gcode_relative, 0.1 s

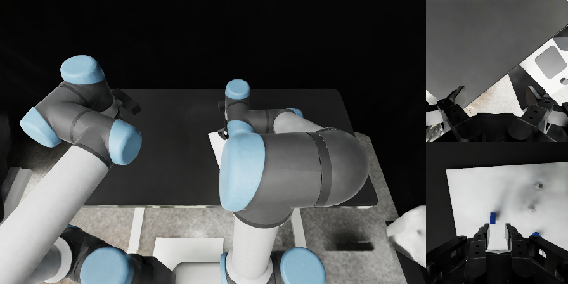R 495 -102 68, 1 0 -100, 22 -98 1, 24. L 326 253 288, -4 2 -100, -66 -75 1, 85. Camera -81 -32 942, 54 1 -84, 0 -100 -1

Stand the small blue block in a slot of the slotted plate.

T1 G91 G1 X0.0 Y0.0 Z0.0 A0.0 B0.0 C0.0 S23.6
